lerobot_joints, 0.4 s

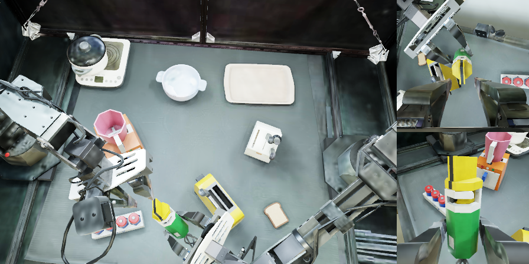R joints 42 23 1 -64 63 -76, -205 23 168, 42 72 -55, 86 -51 0, 38. L joints -25 -8 8 -3 58 50, -179 82 273, -26 -46 -85, -32 87 -38, 31. Camera -305 -25 877, 41 1 -91, 7 -100 2
{"right_j1.pos": 41.7, "right_j2.pos": 23.2, "right_j3.pos": 0.9, "right_j4.pos": -64.1, "right_j5.pos": 63.0, "right_j6.pos": -76.4, "right_grip.pos": 63, "left_j1.pos": -24.8, "left_j2.pos": -7.9, "left_j3.pos": 8.0, "left_j4.pos": -2.8, "left_j5.pos": 57.9, "left_j6.pos": 50.2, "left_grip.pos": 52}

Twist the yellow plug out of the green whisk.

{"right_j1.pos": 42.1, "right_j2.pos": 23.0, "right_j3.pos": 0.8, "right_j4.pos": -65.1, "right_j5.pos": 63.1, "right_j6.pos": -76.3, "right_grip.pos": 0, "left_j1.pos": -24.5, "left_j2.pos": -6.4, "left_j3.pos": 9.2, "left_j4.pos": -3.0, "left_j5.pos": 55.3, "left_j6.pos": 50.4, "left_grip.pos": 51}
